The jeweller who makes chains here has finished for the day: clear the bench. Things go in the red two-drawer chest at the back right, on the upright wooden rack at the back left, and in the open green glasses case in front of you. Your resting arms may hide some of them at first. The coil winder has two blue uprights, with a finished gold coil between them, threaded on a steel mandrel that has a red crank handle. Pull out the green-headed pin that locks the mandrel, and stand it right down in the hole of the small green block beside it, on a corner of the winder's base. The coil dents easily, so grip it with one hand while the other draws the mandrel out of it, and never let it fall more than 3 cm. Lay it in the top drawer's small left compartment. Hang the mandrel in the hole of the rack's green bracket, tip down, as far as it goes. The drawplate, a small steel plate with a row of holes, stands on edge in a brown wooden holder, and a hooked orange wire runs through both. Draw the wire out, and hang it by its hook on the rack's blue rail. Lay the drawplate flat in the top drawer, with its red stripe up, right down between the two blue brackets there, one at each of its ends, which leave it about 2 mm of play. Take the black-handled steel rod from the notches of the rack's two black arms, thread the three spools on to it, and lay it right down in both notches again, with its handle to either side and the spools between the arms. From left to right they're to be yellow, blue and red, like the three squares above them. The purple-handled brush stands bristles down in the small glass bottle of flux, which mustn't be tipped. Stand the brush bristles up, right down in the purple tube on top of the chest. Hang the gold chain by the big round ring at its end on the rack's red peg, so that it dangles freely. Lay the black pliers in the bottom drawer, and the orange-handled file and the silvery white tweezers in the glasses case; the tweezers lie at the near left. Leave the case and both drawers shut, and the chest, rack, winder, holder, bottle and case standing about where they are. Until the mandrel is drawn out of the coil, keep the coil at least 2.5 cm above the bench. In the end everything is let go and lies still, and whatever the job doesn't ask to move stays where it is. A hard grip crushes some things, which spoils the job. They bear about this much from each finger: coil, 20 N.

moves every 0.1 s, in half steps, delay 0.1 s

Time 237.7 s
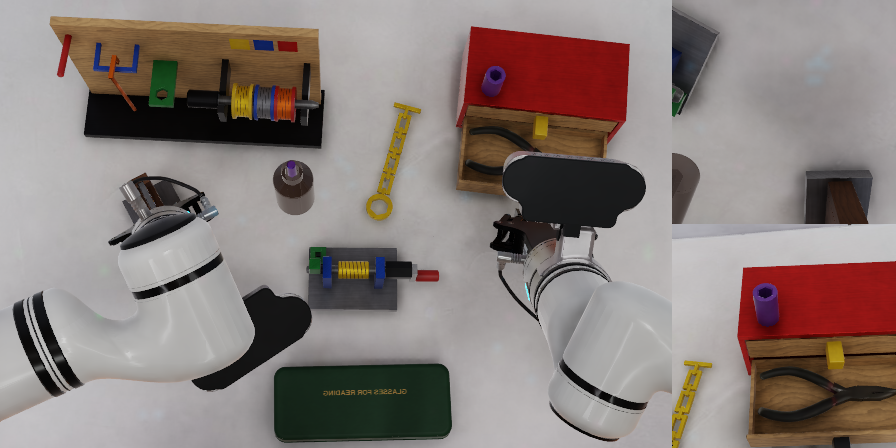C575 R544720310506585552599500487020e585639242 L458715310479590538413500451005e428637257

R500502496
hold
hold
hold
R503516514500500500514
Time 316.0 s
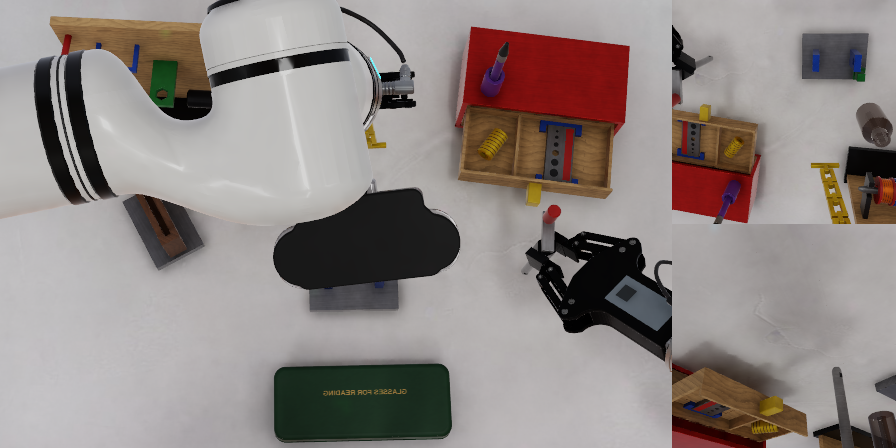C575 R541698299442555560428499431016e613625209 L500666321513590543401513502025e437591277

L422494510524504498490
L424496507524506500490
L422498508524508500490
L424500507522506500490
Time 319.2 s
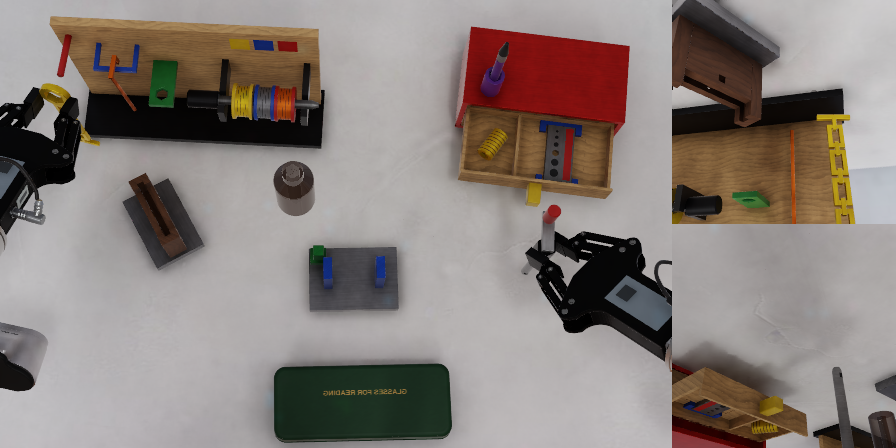C575 R541698299442555560428499431016e613625209 L439693330523544586403500526025e403640209

L504496502
L504498500
hold
hold
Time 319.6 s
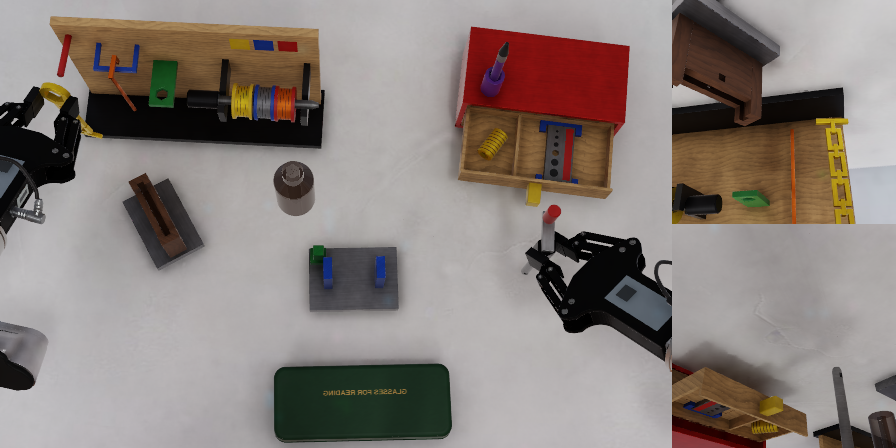C575 R541698299442555560428499431016e613625209 L439692330524544587403500526025e404640209

hold
hold
hold
hold
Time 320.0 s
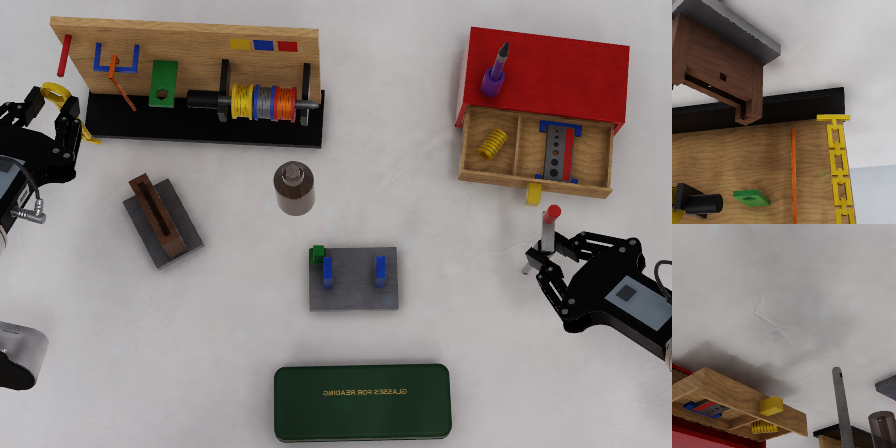C575 R541698299442555560428499431016e613625209 L439692330524544587404500526025e404640209

hold
hold
hold
hold
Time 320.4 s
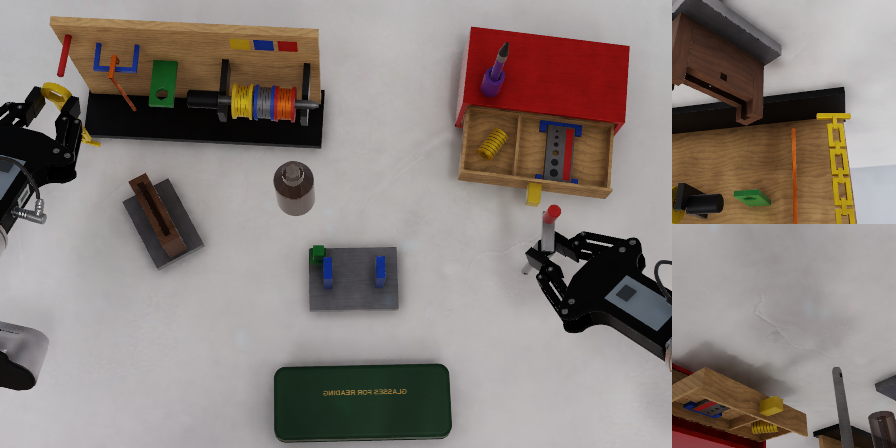C575 R541698299442555560428499431016e614625210 L439692330524544587404500526025e404640209

hold
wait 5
R488474505 L500500504
R477446512 L501502508
R473430518504500498500 L501502510498498500490
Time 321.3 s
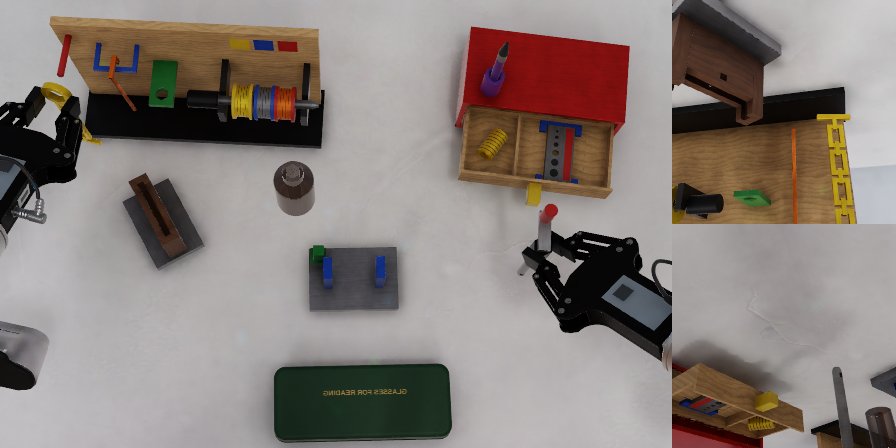C575 R538694300441554560428497431016e615620214 L439693331524544586404500526025e404641210

R489454515 L501500508
R479460518 L501500508
R465456521 L499502510498500500490
R452440528 L499502510
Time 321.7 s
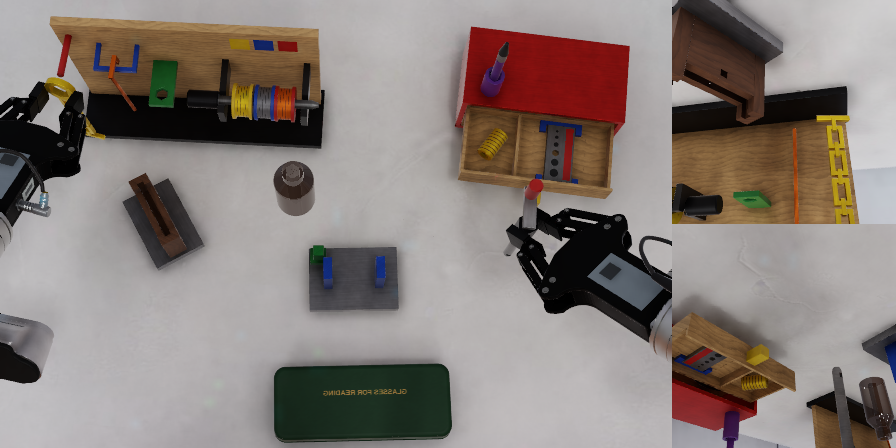C575 R531683303442555560427499431016e617607228 L440693332524545586403501526025e404641211

R474462524 L499500508
R466472523502502500500 L496502506
R452476524 L496502506
R432464529 L496502506
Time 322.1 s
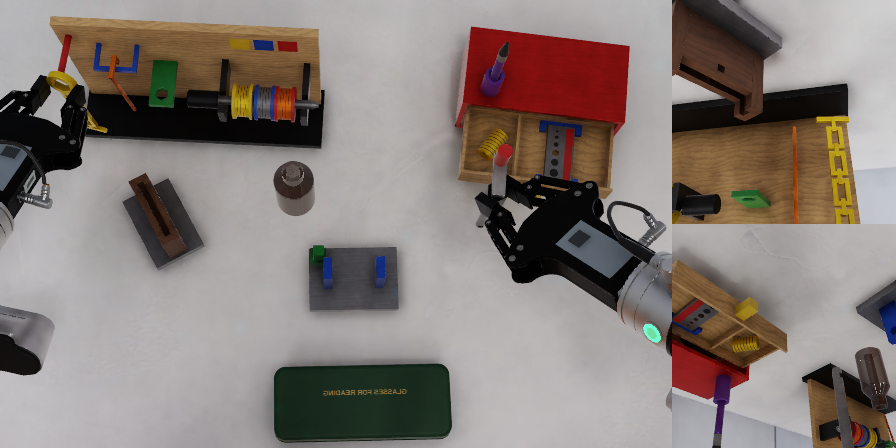C575 R524677308443555562426499432016e612600241 L440693333524546586403501526025e404641213

R453476519 L496500506
R453486519 L498498506
R444492524 L498500506
R428486529e449508550 L497502508
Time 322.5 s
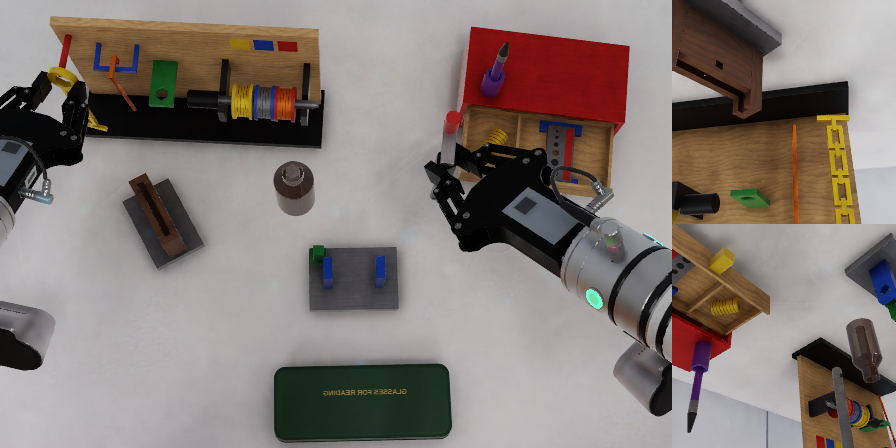C575 R515674312443554562426499433016e605598250 L440693334524545586403501526025e404641214

R449492518e470514526 L496500506
R451498518 L498500506
R444502524 L499500508
R428496527 L499500508
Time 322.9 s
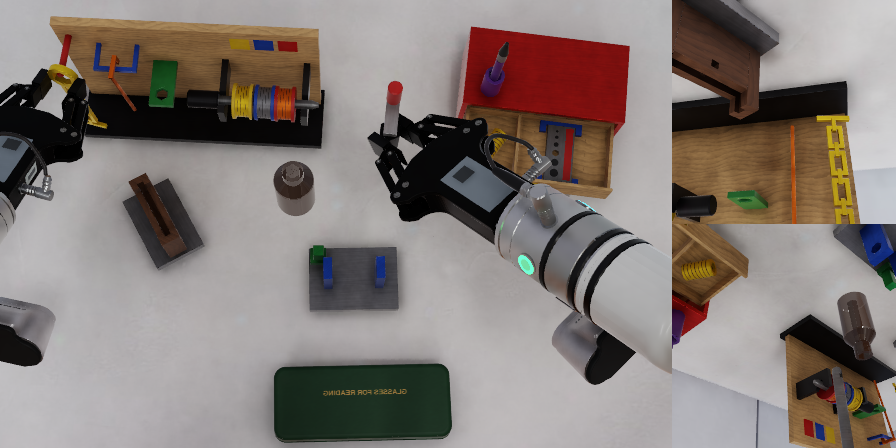C575 R504673317443554562426500433016e597599257 L440694335524546586403501526025e404641215

R449500514 L498498506
R449500516e463518519 L496500506
R442502524498502500500e451522522 L497500508
R428498527 L497498508
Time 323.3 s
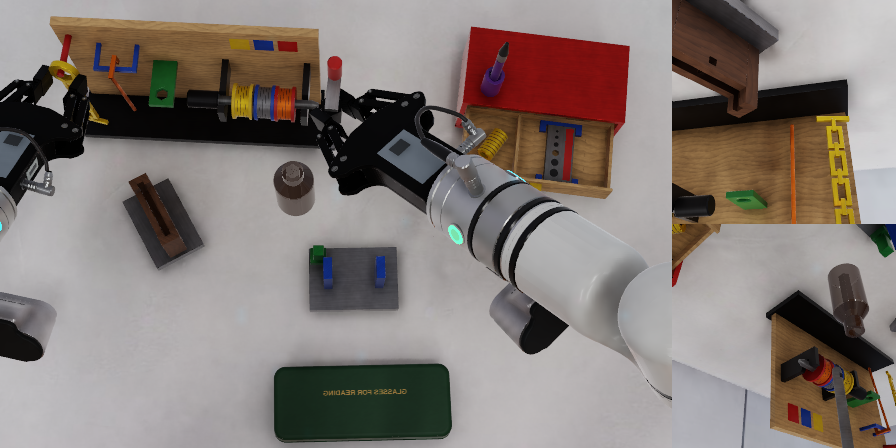C575 R494673323444554562426500433016e587601263 L440694336523546586403501526025e404641216

R449500514 L498498506
R449500516 L499498508
R442504524 L497500508
R425502523 L499500508
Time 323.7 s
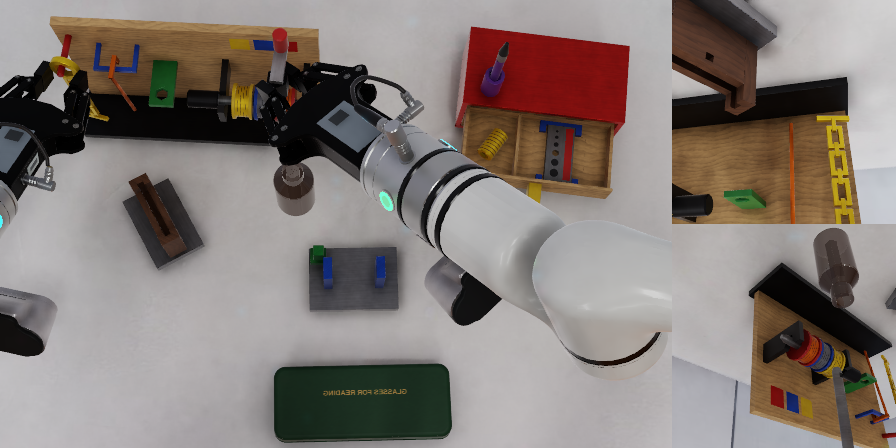C575 R481673329444554562425499434016e576603267 L440694337523546586403501526025e404641217

R447502510e458516507 L498500506
R449506512e458520505 L499498508
R443512522 L497498508
R433506521 L499498508
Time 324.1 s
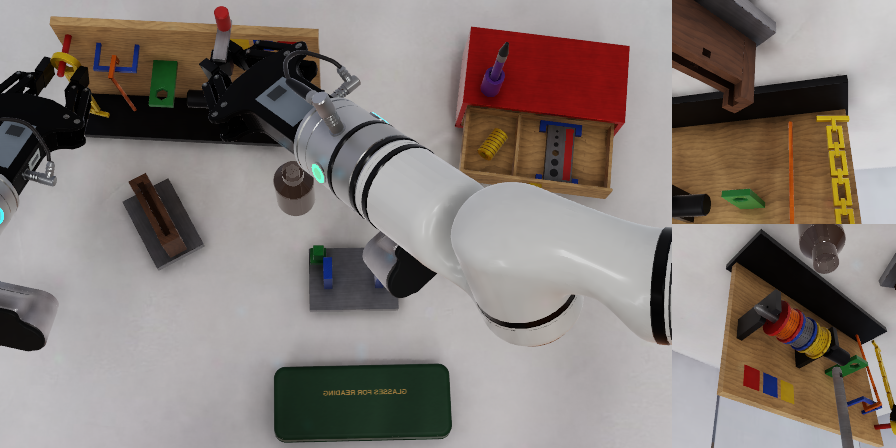C575 R473674333444554563425499434016e567604269 L440694338524546586403501526025e404641218

R444504508 L498498506
R460516505 L496500504
R471524508 L496502504
R472526504 L498502504
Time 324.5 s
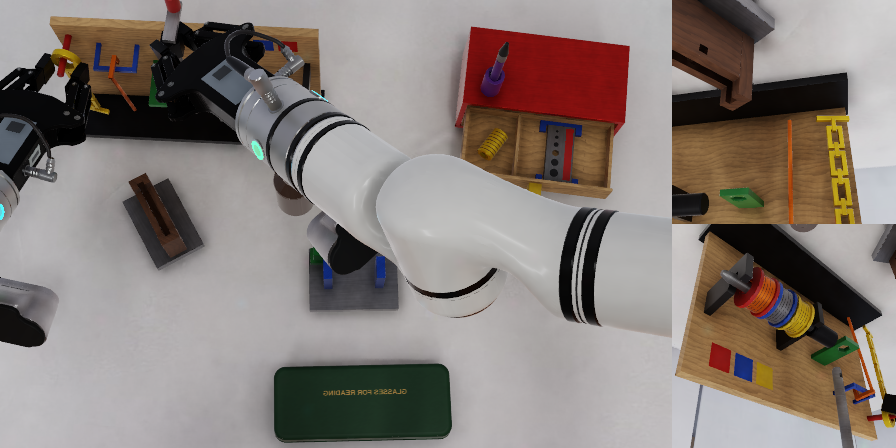C575 R464677336444554562425499433016e557606269 L440694339523546586403501526025e404641218

R476520502e477526492
R480516499e481524491 L500500504
R486514499 L498502504
R488512501
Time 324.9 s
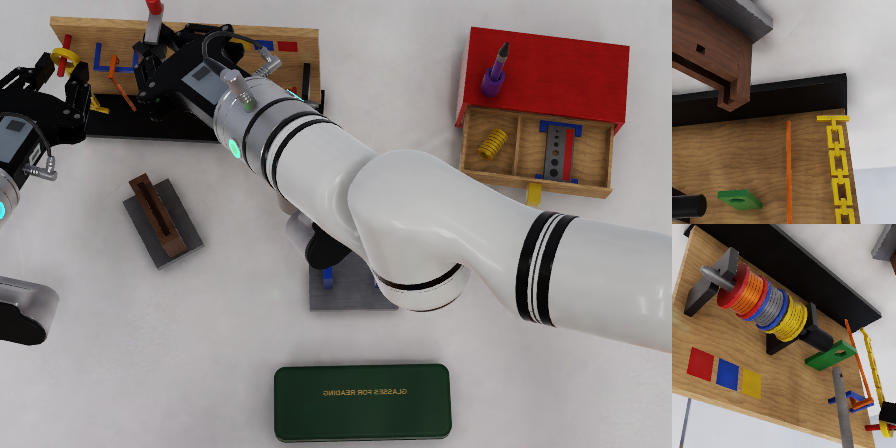C575 R461679337443554562426499433016e553610268 L440695339523546586403501526025e404641219

R488508501500502500500
R488508499
R488506499
R490506503
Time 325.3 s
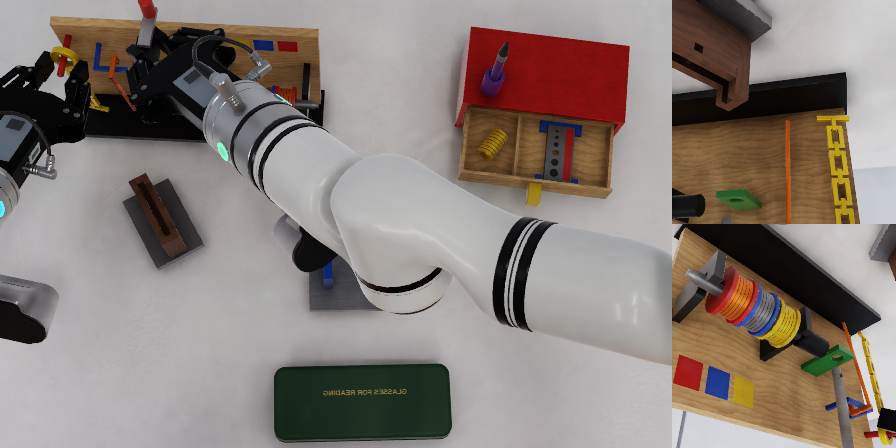C575 R459681337444554563425499434016e550611267 L440695340523546586403501526025e405641219

R490506501
R494504496
R496502496
hold
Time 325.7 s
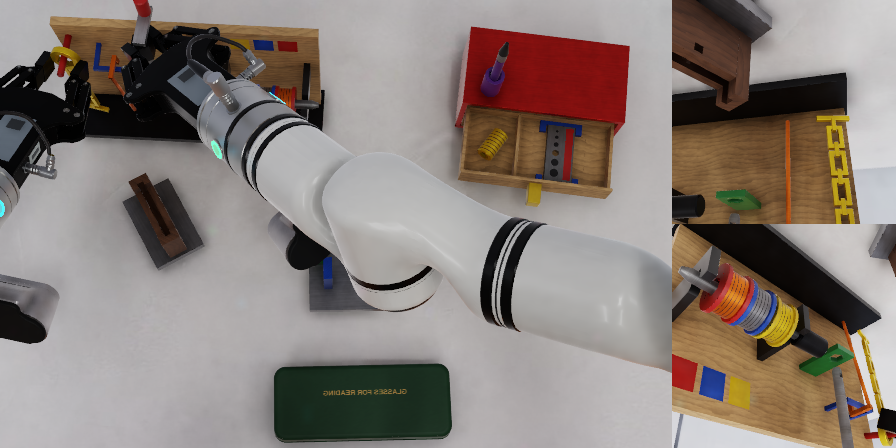C575 R458681338444554563425499434016e549612267 L440695340523546586403501526025e404641219

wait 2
R498508498 L500502500498500500514
R498514498 L500502500498500500512
R500518496 L500500500500500502510
R500518498
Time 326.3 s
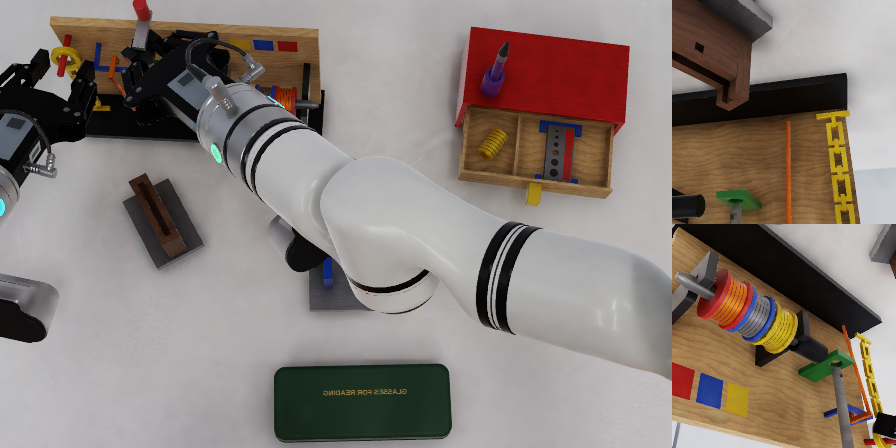C575 R458684337444554562425499434016e548614266 L440695340523546586403501526036e404641218

R500520500 L495494484
R500522500 L490486469
R498524498 L483484463
R498526498 L481484463
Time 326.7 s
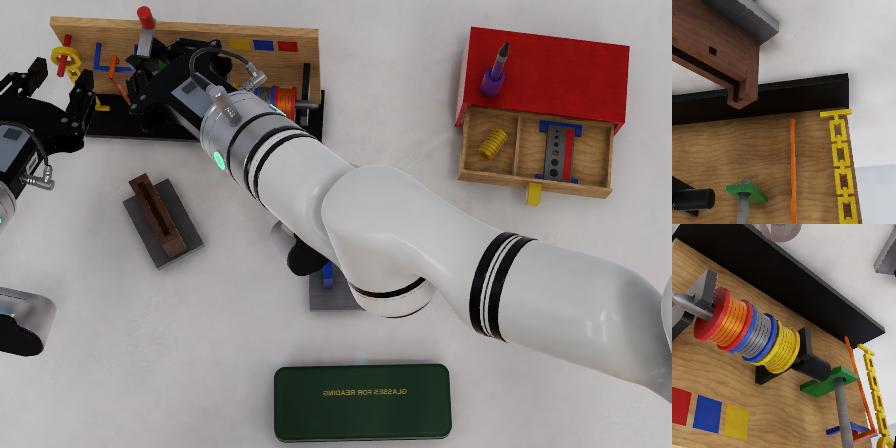C575 R458688338444554563425500434016e548617265 L440692335524546586404501526036e403640214

R498522496 L481476453
R500518496 L478474445
R500516498 L476478448
R500510500 L484488467
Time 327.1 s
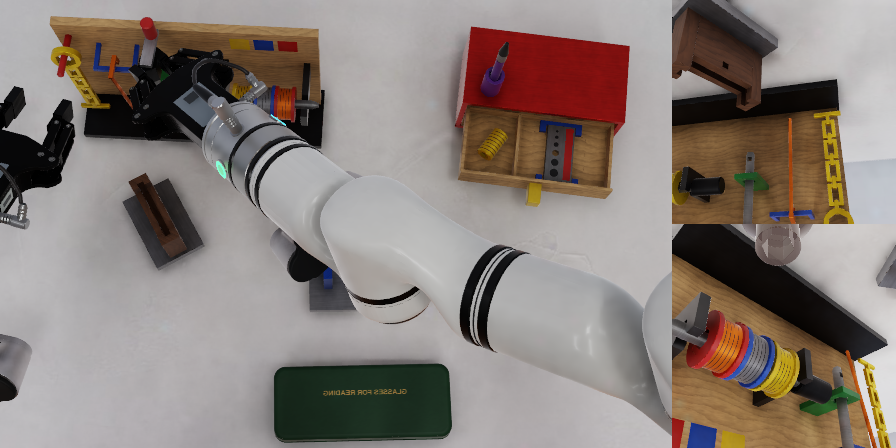C575 R458692337444554563425500434016e546620263 L437686325524546586404501526036e400637206

R498514498 L491496487
R498520498 L496500498
R500526498
R500526496
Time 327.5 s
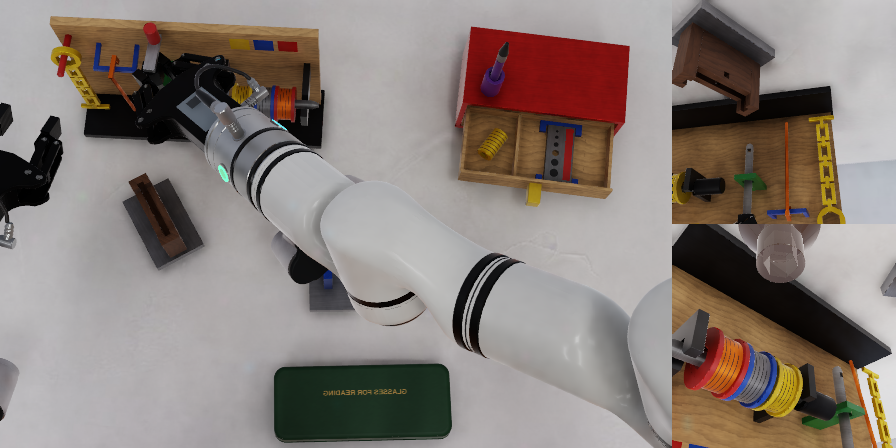C575 R458695338444554563425500434016e545623261 L436686323523546586403500526036e399635203

R500522496
R498520498
R498516498
R498510496
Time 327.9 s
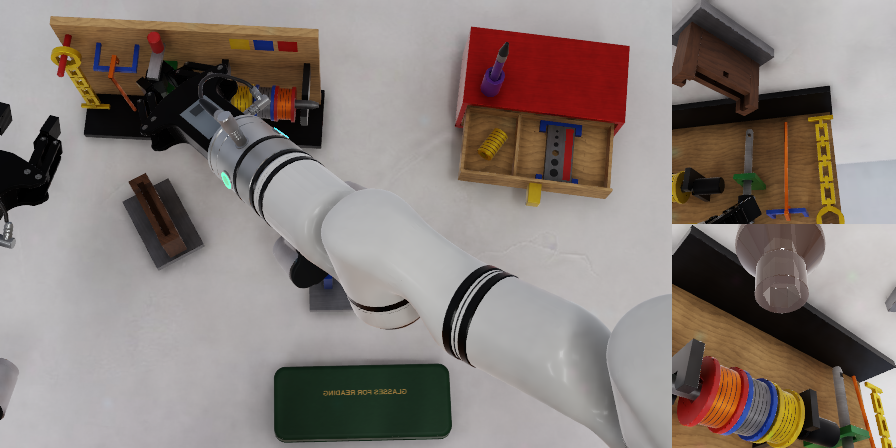C575 R458699338444554563425499434016e543626259 L436686323523546586403500526036e399635203

R500508498
R500510500
R500512498
R500512498
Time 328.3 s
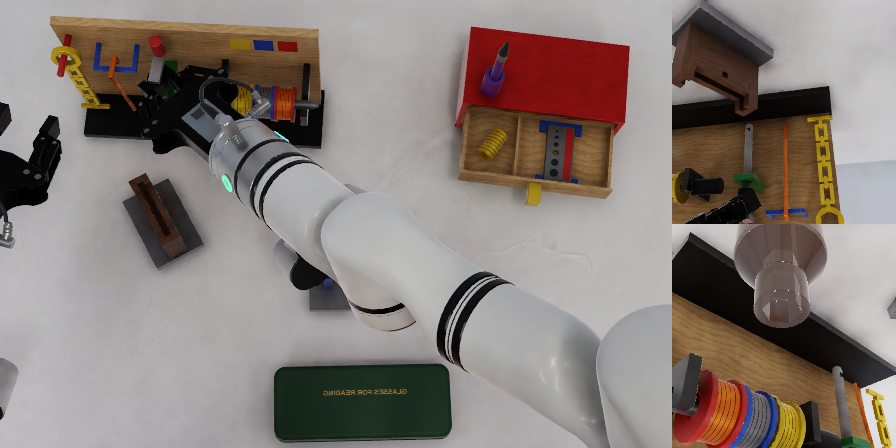C575 R458700337444554563425500434016e541627258 L436686324523546586403500526036e399635203

R500510498e490498497
R500506498e492496501
hold
hold
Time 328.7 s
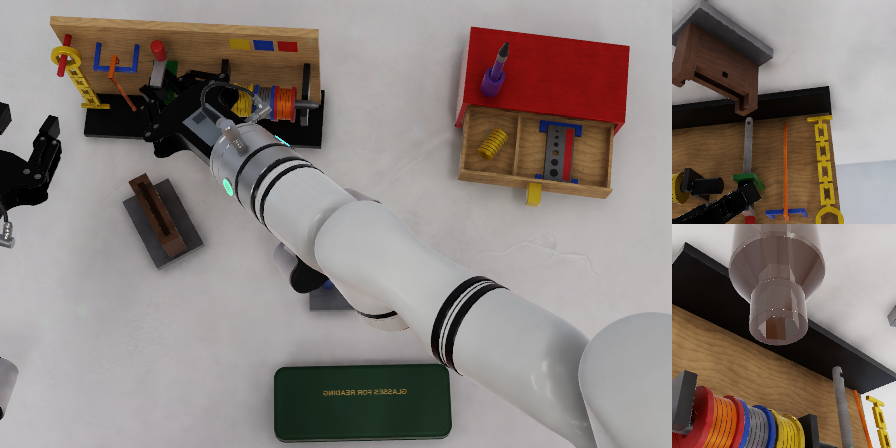C575 R458702337444554563425499434016e540627257 L436686324523546586403500526036e399635203

hold
R500500500500500498514
R500500500500500498506
hold
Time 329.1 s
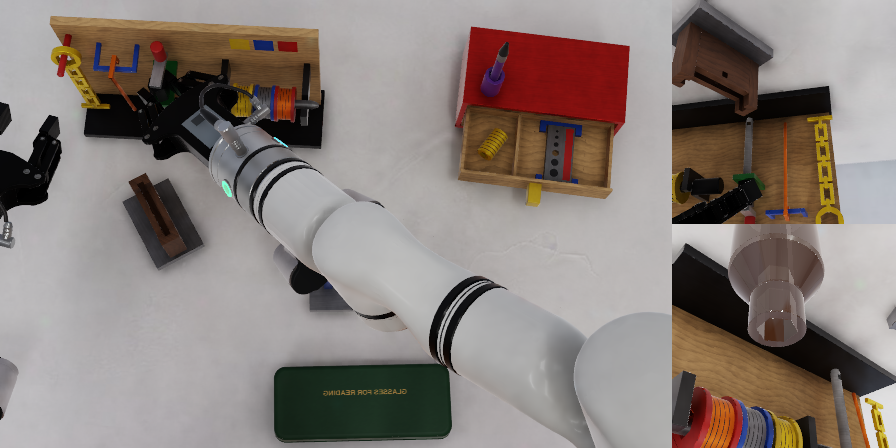C575 R458702337444555562425499433023e540627257 L436686324523546586403500526036e399635203

R502500504
hold
hold
R498500496
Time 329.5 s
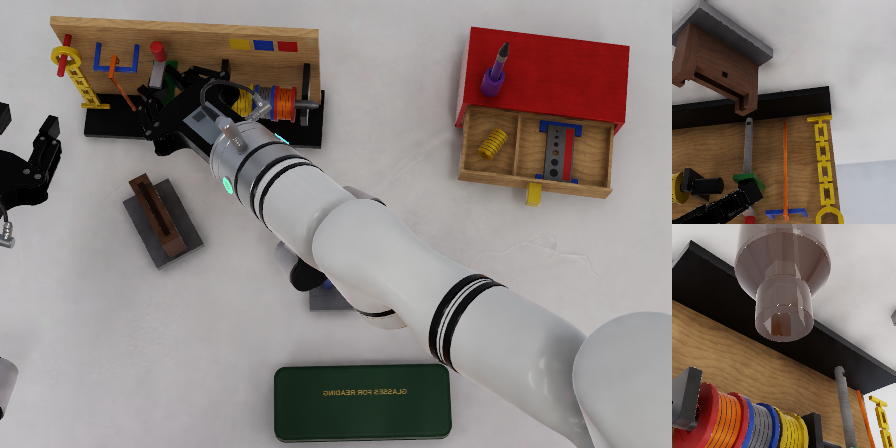C575 R458702338445555563425500434022e541626258 L436686324523546586403500526036e399635203

R509488485
R523474478
R544456475498504500500
R559442478496506498500
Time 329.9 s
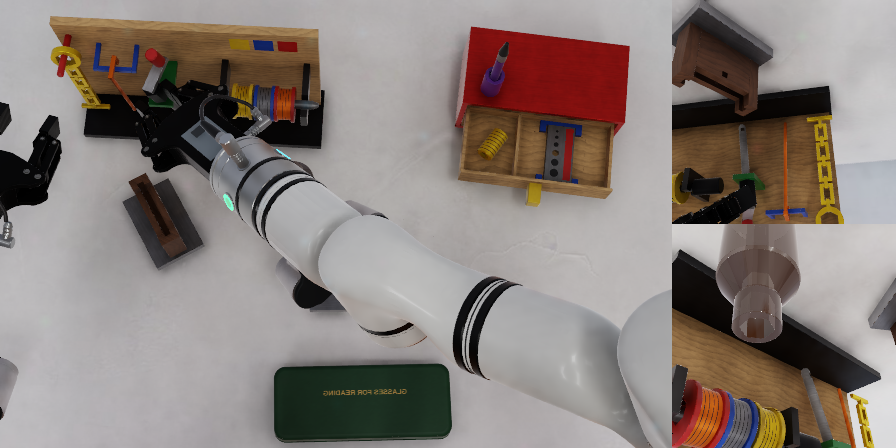C575 R460697331444555561426498433022e549622262 L436686324523546586403500526036e399635203

R573460487492512497500
R582480496488518495500
R582492490486520495500
R554492496492514497500e536492501
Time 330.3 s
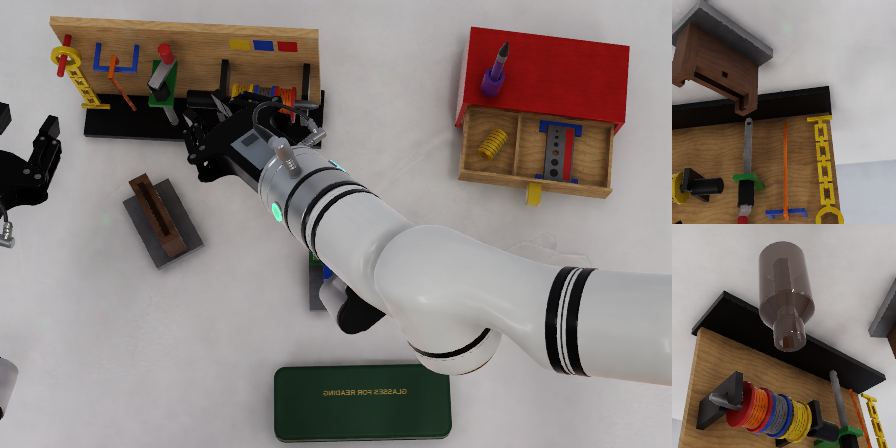C575 R474691327451562561419494441022e560614267 L436686324523546586403500526036e399635203

R554496496490514497500e536498497
R567500485486518497500
R579498484486522495500
R554496494492516497500
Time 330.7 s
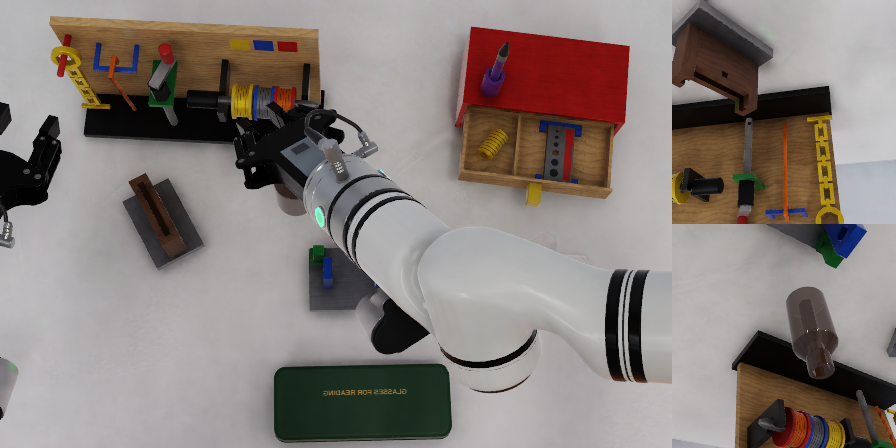C575 R486691324460568561413492451022e567611267 L436686324523546586403500526036e399635203

R552500494492514497500
R563506487488518495500
R577510486488522495500e534500494
R552506492492514497500e527508492
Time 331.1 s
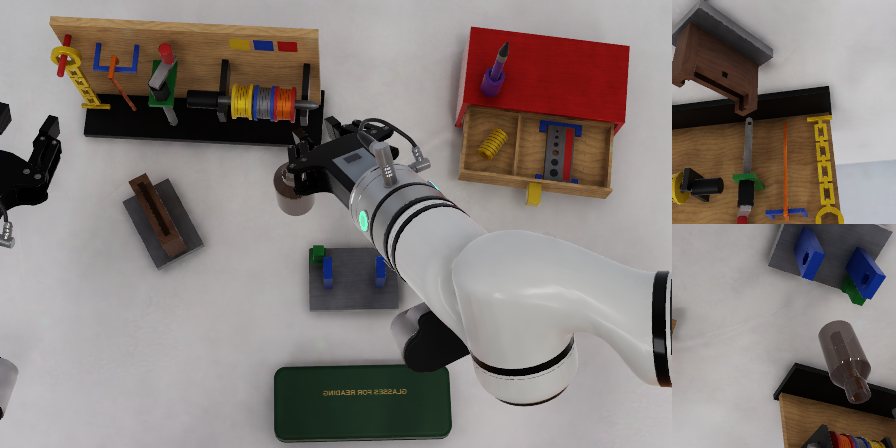C575 R499692321469574560407491463022e573609267 L436686324523546586403500526036e399635203

R553516488492516497500
R563518485492520497500
R573524483490522495500
R553516490492514497500
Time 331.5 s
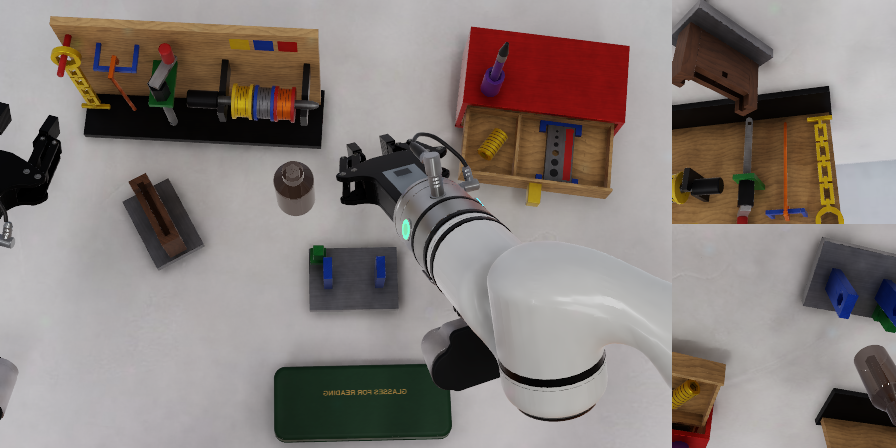C575 R510695319478578558403491476022e577611265 L436686324523546586403500526036e399635203

R549520488494514496500
R559526486494518494500
R569534483491522493500
R549522488494514496500
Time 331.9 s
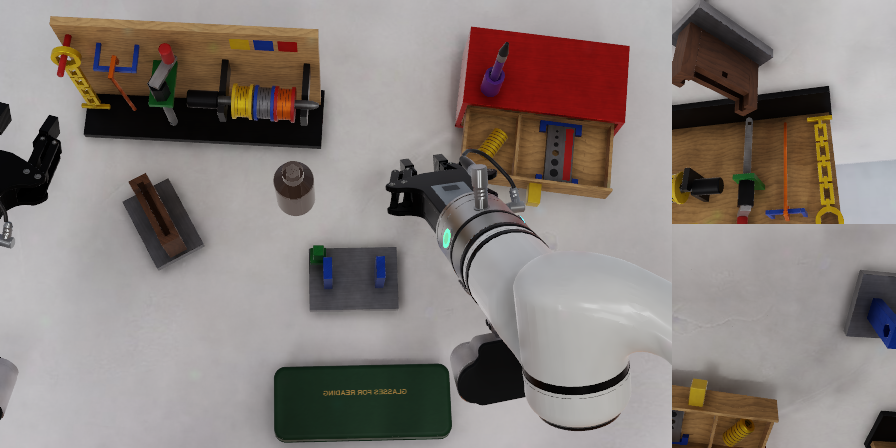C575 R520700316487581557401493487022e580612264 L436686324523546586403500526036e399635203

R547526487496514496500
R557532486496518494500e517528483
R563538481494520494500
R543528487496514496500
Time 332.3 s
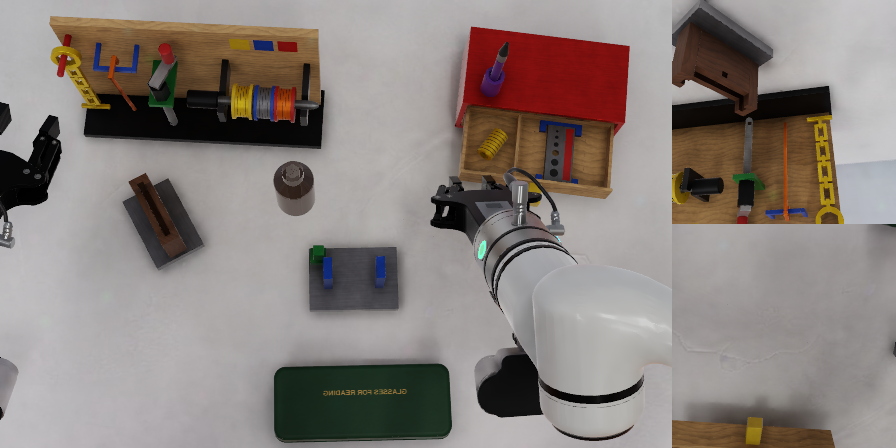C575 R532706313497584555400496500022e583616261 L436686324523546586403500526036e399635203

R537524489498512496500
R533522490498512498500
R533522490498510496500
R526516492498508496500
